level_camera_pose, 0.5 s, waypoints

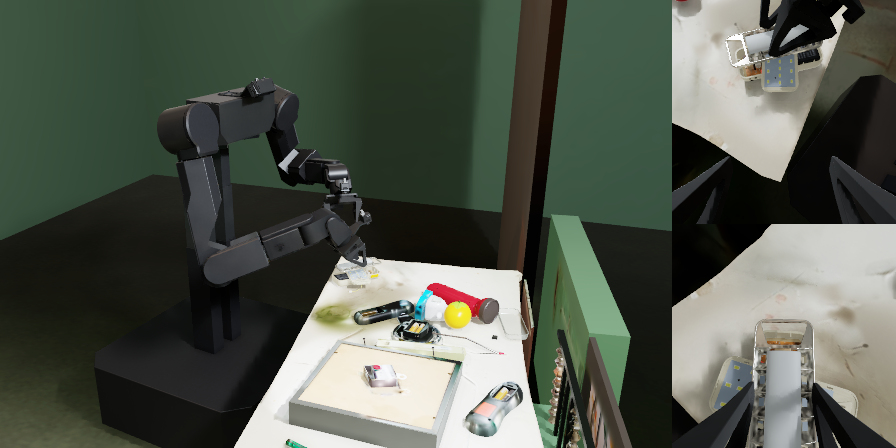R 67 741 1727, 54 80 27, 46 -1 -89, 45. L 23 692 1885, 12 77 -63, -98 0 -19, 75. Base. Camera 803, 0 34 94, 100 0 0
R517685682554580527546499411045 L506673721512577437402500481075 B500500500

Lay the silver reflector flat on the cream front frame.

R516686682554580527546500411034 L506673721512577437402500481076
